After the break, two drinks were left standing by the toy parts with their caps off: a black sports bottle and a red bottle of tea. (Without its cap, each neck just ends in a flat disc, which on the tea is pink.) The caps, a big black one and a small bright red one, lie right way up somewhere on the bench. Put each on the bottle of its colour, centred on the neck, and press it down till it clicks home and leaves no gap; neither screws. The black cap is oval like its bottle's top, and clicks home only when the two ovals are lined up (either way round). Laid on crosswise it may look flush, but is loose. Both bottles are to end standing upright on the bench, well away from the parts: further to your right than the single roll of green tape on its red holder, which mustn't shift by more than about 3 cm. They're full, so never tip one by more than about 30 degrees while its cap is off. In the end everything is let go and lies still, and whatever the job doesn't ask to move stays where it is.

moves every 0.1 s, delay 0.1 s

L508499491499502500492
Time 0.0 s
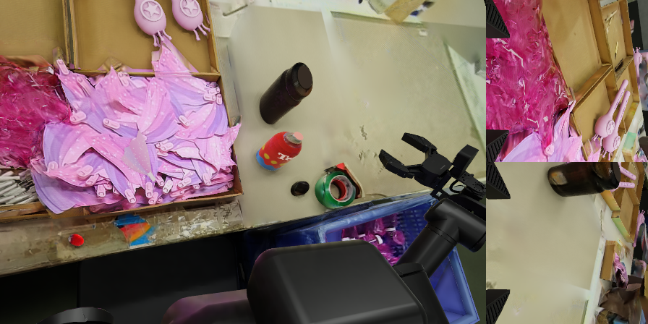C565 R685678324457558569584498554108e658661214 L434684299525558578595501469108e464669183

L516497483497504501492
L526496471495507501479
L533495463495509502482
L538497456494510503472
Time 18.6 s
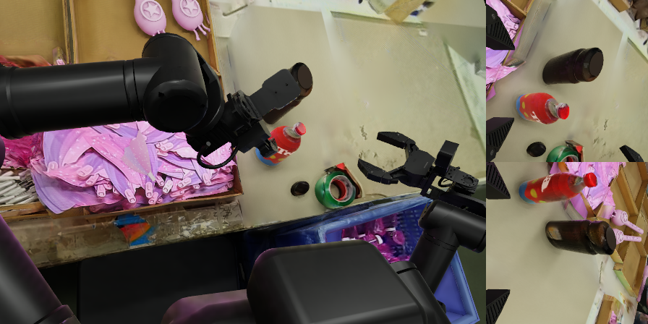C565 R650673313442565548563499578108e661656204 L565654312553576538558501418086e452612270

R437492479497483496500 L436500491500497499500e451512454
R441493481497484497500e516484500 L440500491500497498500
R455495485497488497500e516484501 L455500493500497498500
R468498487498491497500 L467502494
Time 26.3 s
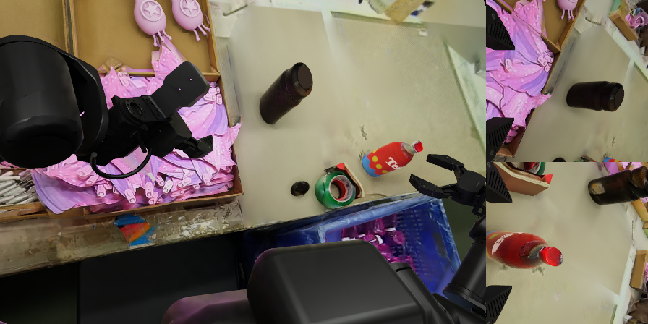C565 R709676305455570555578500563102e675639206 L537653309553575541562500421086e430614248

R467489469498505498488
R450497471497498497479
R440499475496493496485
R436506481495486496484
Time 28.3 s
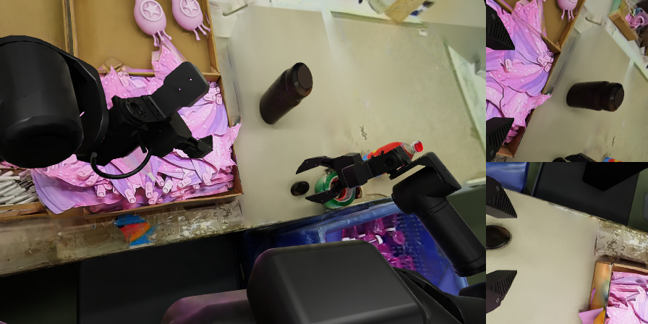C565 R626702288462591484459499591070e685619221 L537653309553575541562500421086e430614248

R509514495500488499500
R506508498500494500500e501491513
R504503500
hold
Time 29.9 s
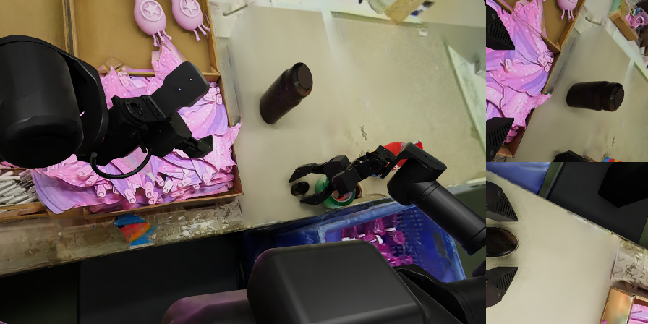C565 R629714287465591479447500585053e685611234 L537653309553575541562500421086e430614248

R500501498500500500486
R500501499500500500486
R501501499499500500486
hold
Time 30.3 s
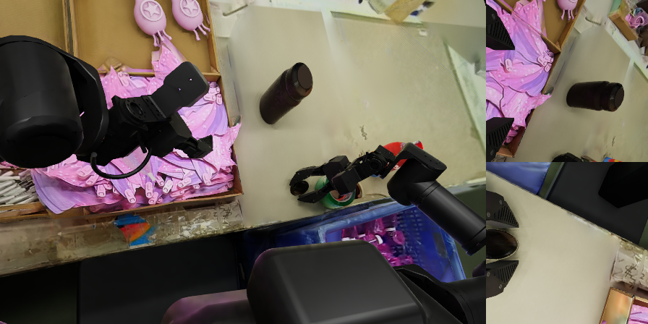C565 R629714287465591479447500585045e685611234 L537653309553575541562500421086e430614248

hold
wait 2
R497489501500504500490
R494476503500508500490
R484455513502512502490
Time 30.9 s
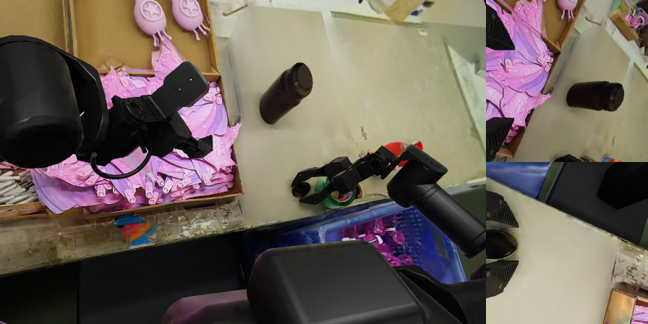C565 R629712286466591478451503587045e685613231 L537653309553575541562500421086e430614248

R481442520502515502490
R477439530503517503490
R476440538503518502490
R476445546502518501490
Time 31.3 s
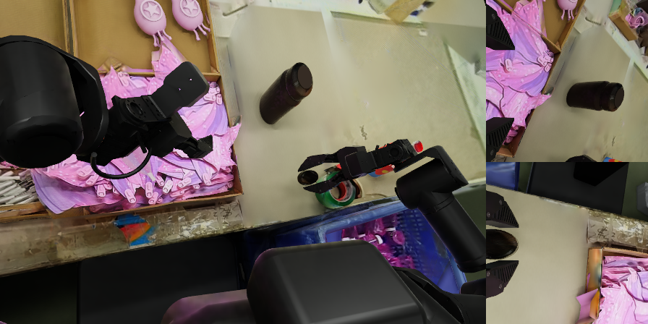C565 R622692294460591487474502596045e685617224 L537653309553575541562500421086e430614248

R476450553503517500490
R480456551502520499490
R483460547501523499490
R488467539502523499490
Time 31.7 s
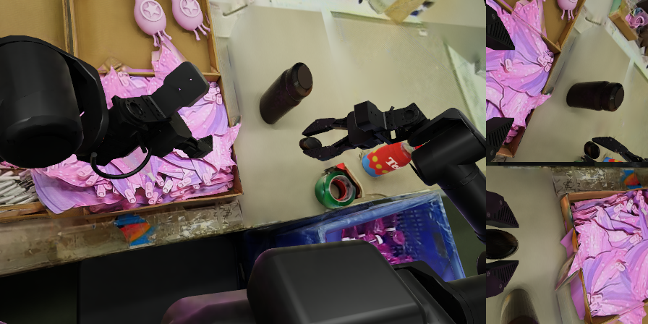C565 R613674313457590501505502600044e684605238 L537653309553575541562500421086e430614248

R491472533502522498490
R492479525501521499490
R494481523501520499490
R495485518500519500490
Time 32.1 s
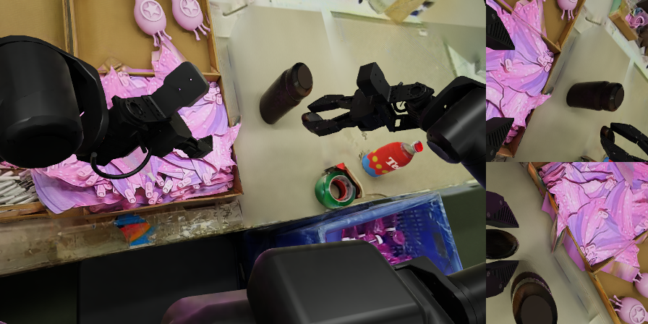C565 R610664326461591516539501592044e681591248 L537653309553575541562500421086e430614248

R496487516501519500490
R497490513500519500490
R497491511500518500490
R497493511500519499490
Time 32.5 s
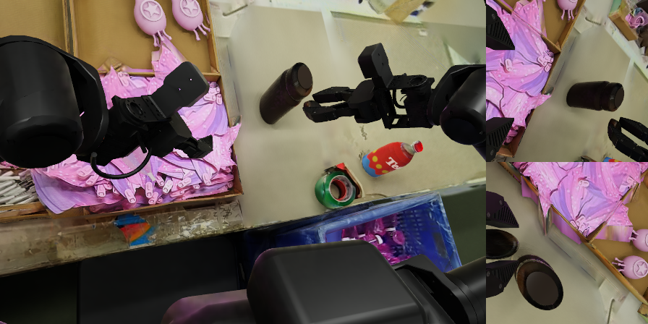C565 R609660333469591528567500575044e677584254 L537653309553575541562500421086e430614248

R497494510500519500490
R498495509500520500490
R500497507499521500490
R500497506499523500490
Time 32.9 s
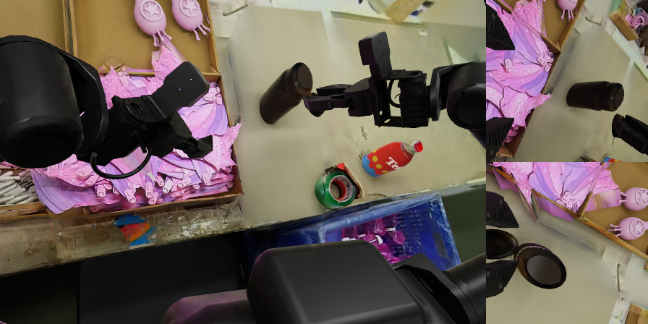C565 R609658336478591535584500554044e675582257 L537653309553575541562500421086e430614248

R501497507500525500490
R500499504500523500490
R500500502500521500490
R499500500500515500490
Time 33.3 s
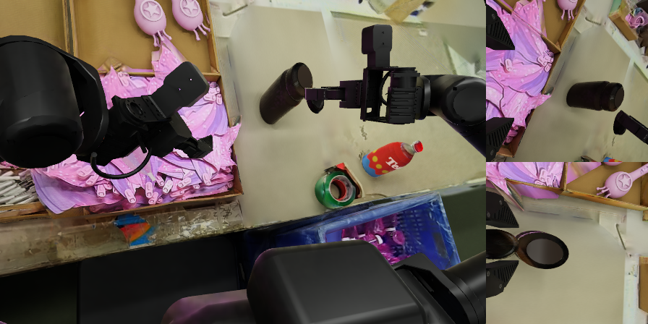C565 R611658339492591540598500520044e673580258 L537653309553575541562500421086e430614248

R498502499499511500490
R498501499499506501490
R497500498
R497499499
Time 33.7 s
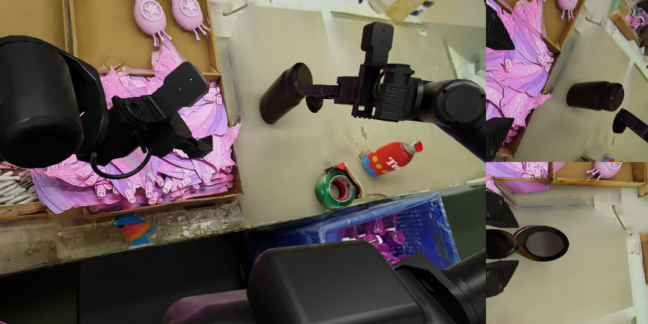C565 R611658339498591541600500506044e672580259 L537653309553575541562500421086e430614248

R497499499
R498499499
R498499499
R498499499
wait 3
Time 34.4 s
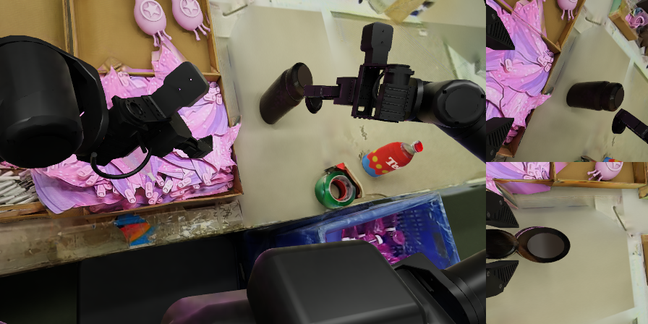C565 R611658339497591540600500507044e672579260 L537653309553575541562500421086e430614248

hold
R499501512500499500490
R499501523
R501502534500499499490
R500503540500498499490
R501502536
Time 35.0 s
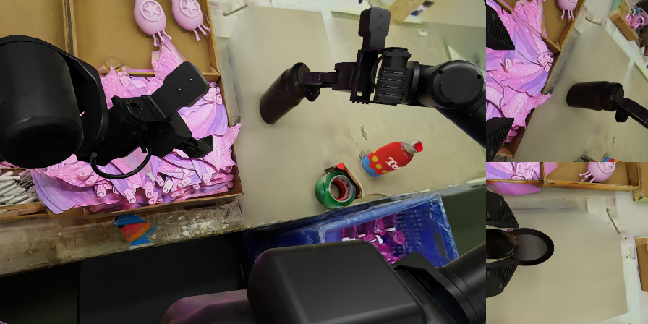C565 R609658351495591540600501509044e666576266 L537653309553575541562500421086e430614248

R501502529
R501506515
R502510505
R501512500
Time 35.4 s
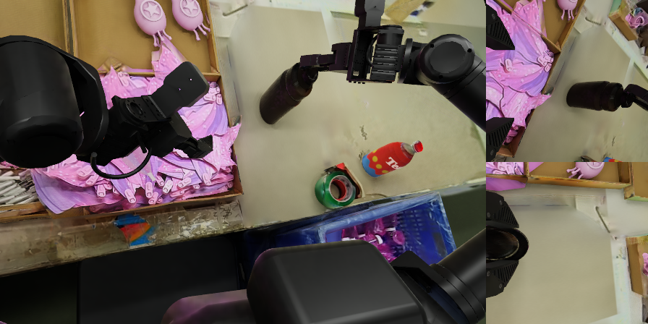C565 R610659358496591541600501509044e661575271 L537653309553575541562500421086e430614248

R501513499
R502518495
R504523491
R505520490
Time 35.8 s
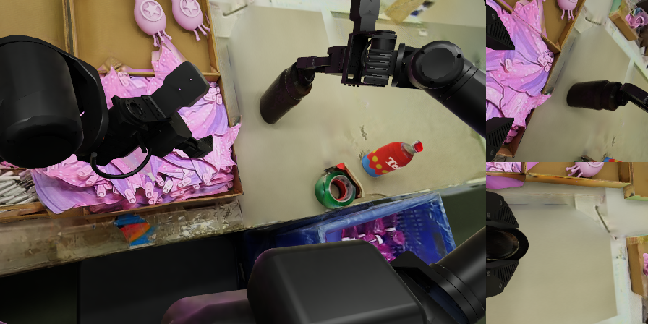C565 R609662359495590543600501509044e661576271 L537653309553575541562500421086e430614248

R505518490497499498490
R504514491497499498490
R504514491497499498490
R504514491497499498490
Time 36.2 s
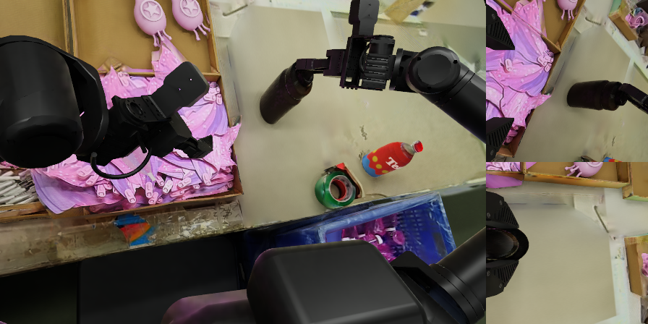C565 R609664359495590544600501509044e662577271 L537653309553575541562500421086e430614248

R504514491497499498490
R504514491496500499490
R504514490496500499490
R505514491497499498490
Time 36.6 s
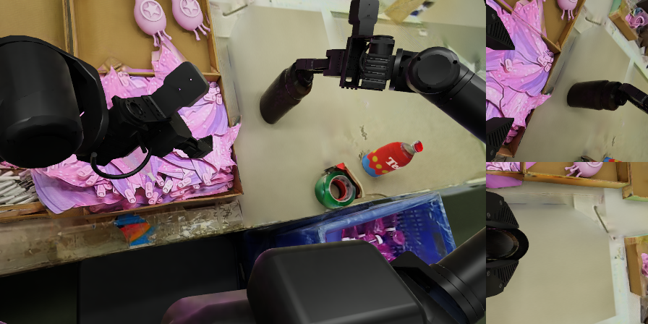C565 R609664359495590544600501509044e662577271 L537653309553575541562500421086e430614248

R504514491497499498490
R504514490496500498490
R504514490496500499490
R504514491497499499490
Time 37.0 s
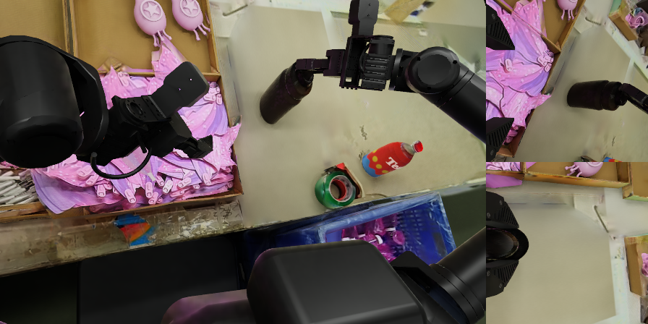C565 R609664359495590544600501509044e662577271 L537653309553575541562500421086e430614248

R504514491497499499490
R504514491496500498490
R504514490496500498490
R504514491497499499490
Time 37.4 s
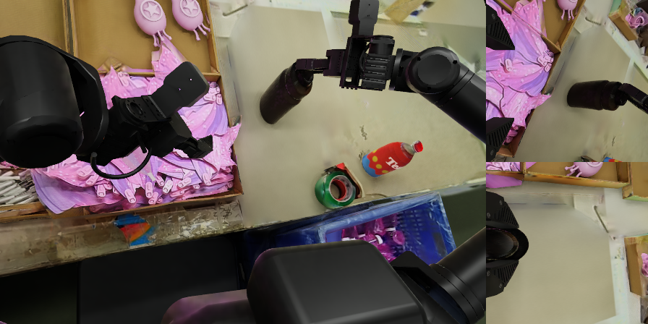C565 R609664359495590544600501509044e662577271 L537653309553575541562500421086e430614248

R504514491497499499490
R505514490496500498490
R505514490496500498490
R504514491496499499490
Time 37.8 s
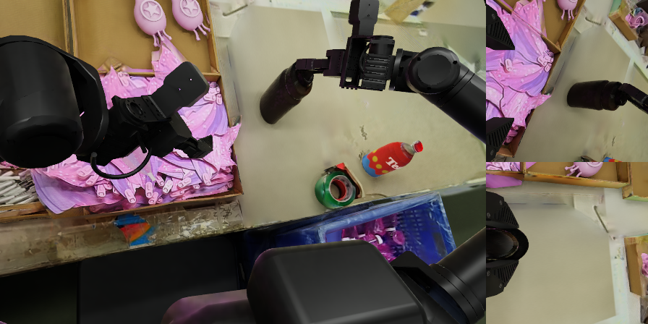C565 R609664359495590544600501509044e662577271 L537653309553575541562500421086e430614248

R504514491497499499490
R504514491497500498490
R504514490496500498490
R504514490496500498490
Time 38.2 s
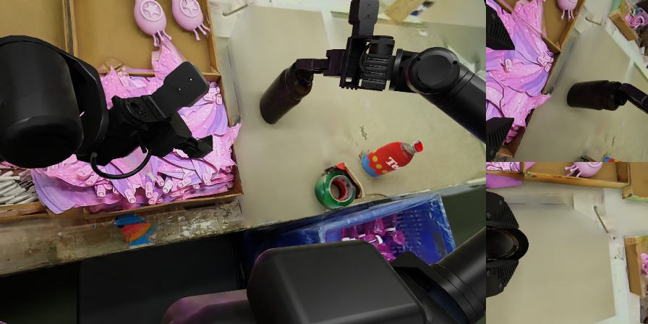C565 R609664359495590544600501509044e662577271 L537653309553575541562500421086e430614248

R504514491497499499490
R504514491497499499490
R504514490496500498490
R504514490496500498490
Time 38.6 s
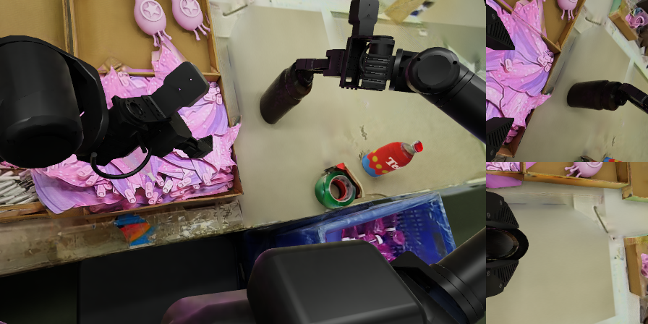C565 R609664359495590544600501509044e662577271 L537653309553575541562500421086e430614248

R504514491496499499490
R504514491497499499490
R504514490497499498490
R504514490496500498490
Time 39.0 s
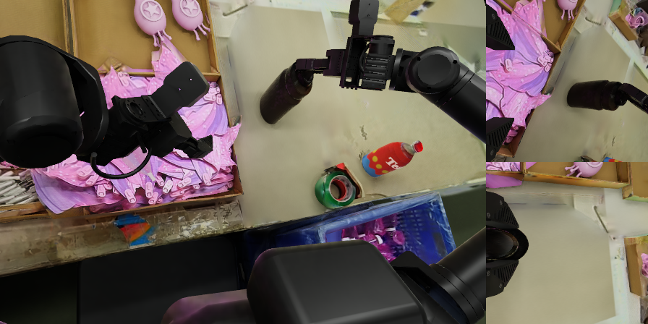C565 R609664359495590544600501509044e662577271 L537653309553575541562500421086e430614248

R504514490496500499490
R504514491496499499490
R504514491497499499490
R504514490497499498490
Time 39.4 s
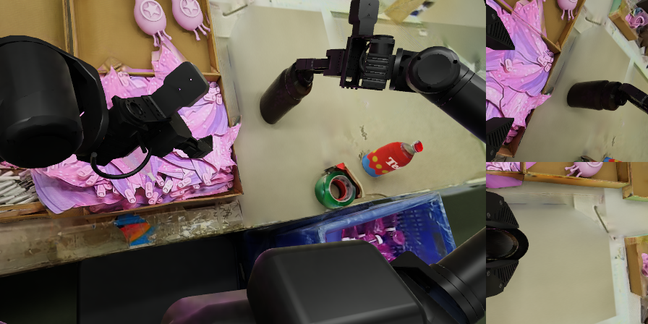C565 R609664359495590544600501509044e662577271 L537653309553575541562500421086e430614248

R504514490496500498490
R504514490496500498490
R504514490496499499490
R504514491497499499490
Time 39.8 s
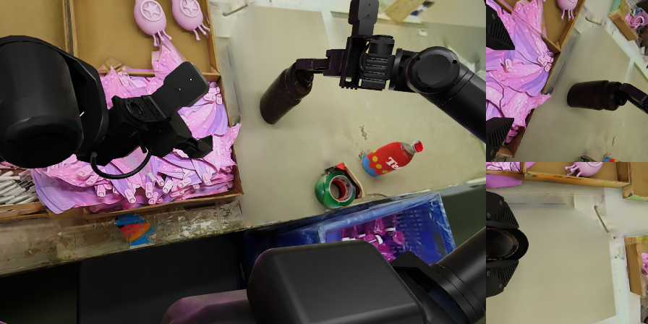C565 R609664359495590544600501509044e662577271 L537653309553575541562500421086e430614248

R504514491497500498490
R504514490496500498490
R504514490496499499490
R504514490496499499490
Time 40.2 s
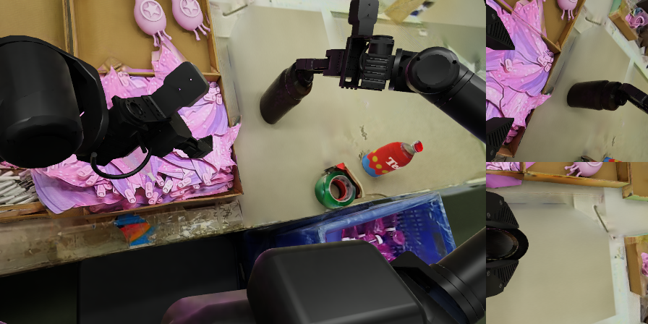C565 R609664359495590544600501509044e662577271 L537653309553575541562500421086e430614248

R504514490497499498490
R504514490497500498490
R504514490496500499490
R504514490496499499490
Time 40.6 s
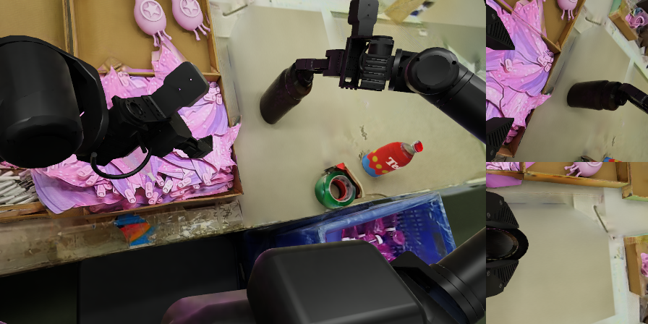C565 R609664359495590544600501509044e662577271 L537653309553575541562500421086e430614248

R504514490496499499490
R504514490496499499490
R504514490496499498490
R504514490497500498490
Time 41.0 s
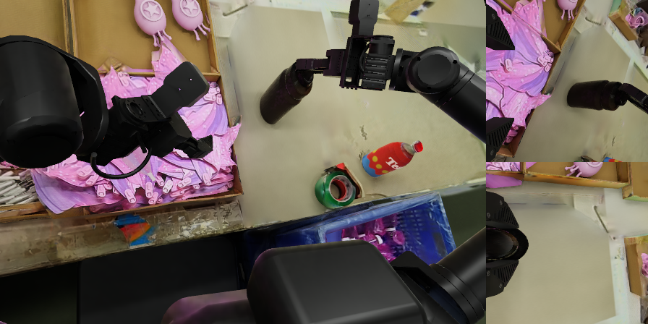C565 R609664359495590544600501509044e662577271 L537653309553575541562500421086e430614248

R504514490497500499490
R504514490496499499490
R504514490496499498490
R504514491496499498490
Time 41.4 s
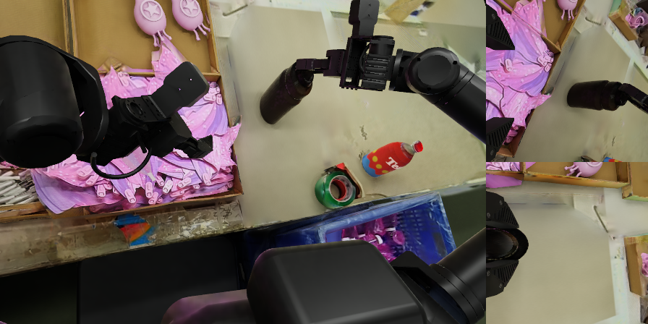C565 R609664359495590544600501509044e662577271 L537653309553575541562500421086e430614248

R504514491496499499490
R504514490497500499490
R504514490497500498490
R504514490496499498490
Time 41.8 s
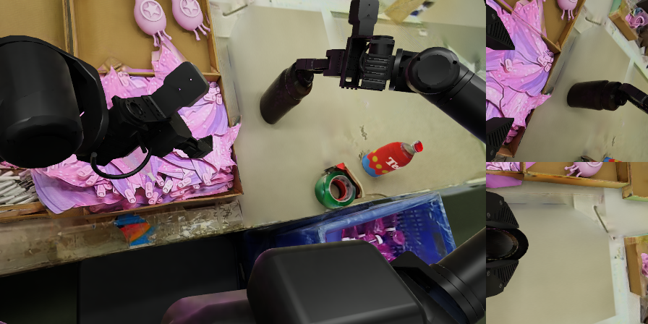C565 R609664359495590544600501509044e662577271 L537653309553575541562500421086e430614248

R504514490496499499490
R504514490496500499490
R504514490496500499490
R504514491496499499490
R502508495497499498540
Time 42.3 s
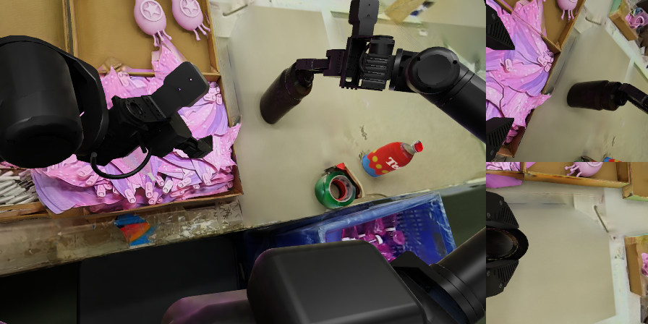C565 R609664359495590544600501509044e662577271 L537653309553575541562500421086e430614248

R500501500497500498540
R499498502498500499540
R501494504500500500539
R500501500503497500526
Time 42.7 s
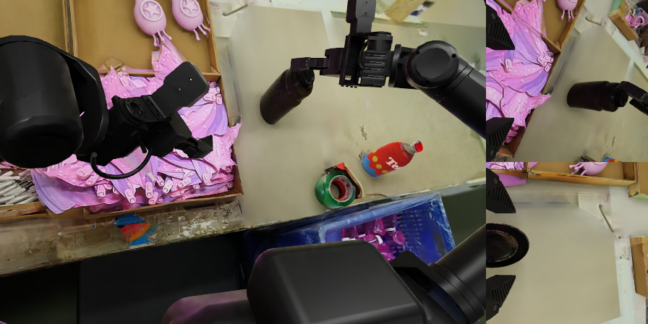C565 R609664359496591540600500510086e661576272 L537653309553575541562500421086e430614248

R500506501507494500516
R499514498509490502506
R499518497510488502500
R500521494509488503500
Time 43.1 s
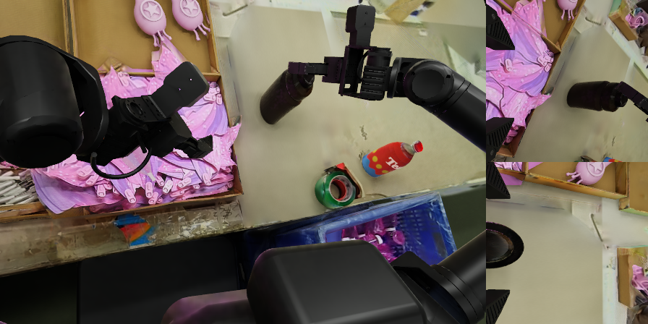C565 R609666360490586550598500521108e666580268 L537653309553575541562500421086e430614248

R499520494510488503500
R501520495510489504500
R500522494509489504500
R501519495507491503500
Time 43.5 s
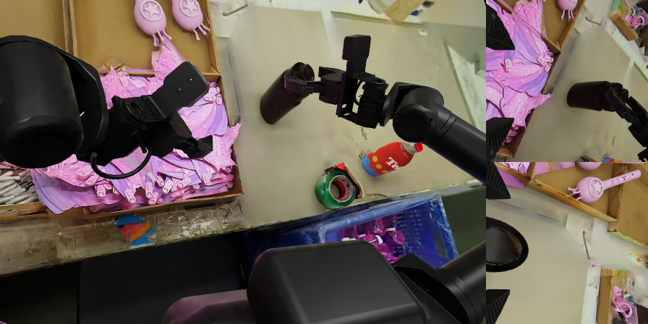C565 R608674359474574562592499540108e674589260 L537653309553575541562500421086e430614248

R500516495505493503500
R501509497502497502460
R502506497499500500460
R500502499500500500460
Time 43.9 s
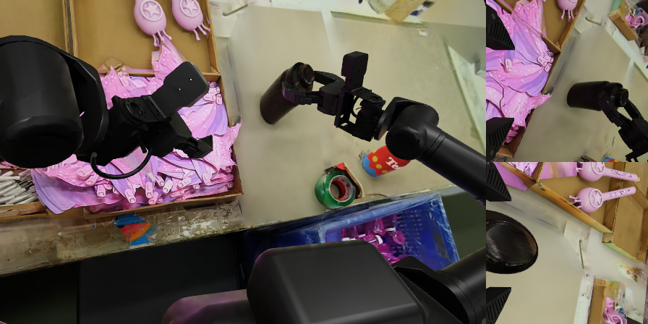C565 R608677358468571563589500545097e677594257 L537653309553575541562500421086e430614248

R500501500500499500460
R501501499500499500460
R501502498499500500460
R500502498499500500460
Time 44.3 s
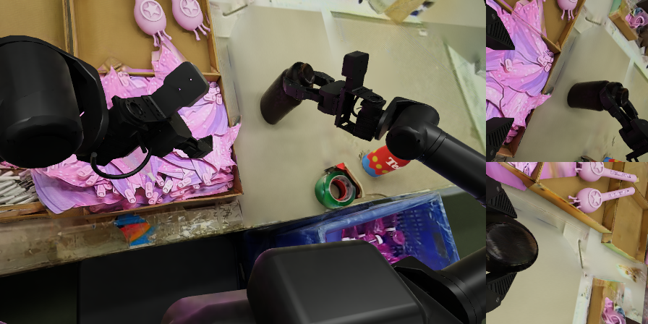C565 R608677359468570563589500546069e677594257 L537653309553575541562500421086e430614248

R499502498499500500460
R499502498
R499502498
R500502498
R500502498
R500502498
R500502499
R500502499
R500502499
R500502498
R500502498
R500502498
R499502498
R499502499
R500502499
R500502498
R500502498
R501490499
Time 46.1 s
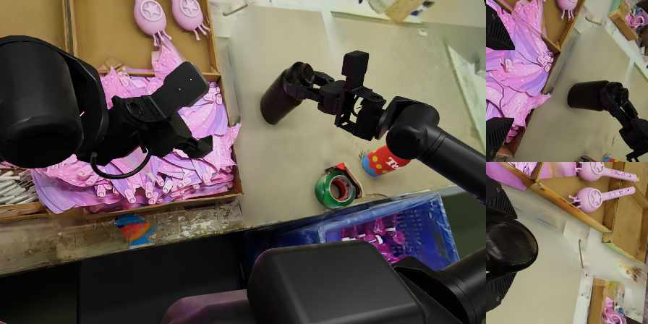C565 R608677359468570563589500545067e677594256 L537653309553575541562500421086e430614248

R503479499
R516473504
R529470513504502500460
R551472522506506500460
